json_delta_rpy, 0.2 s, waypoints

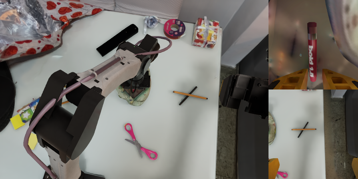R 278 -223 322, 51 -1 -86, -1 -100 0, 94. L 367 50 29, 10 3 -100, 16 -99 -1, 17. Camera 97 -1 701, 35 7 -93, 19 -98 0

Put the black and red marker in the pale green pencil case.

{"right": {"position": {"x": 0.0, "y": 0.0, "z": 0.1}}, "left": {"position": {"x": -1.1, "y": 1.2, "z": 2.2}, "rotation": {"roll": -0.3, "pitch": -0.2, "yaw": 0.0}, "grip": 0.17}}
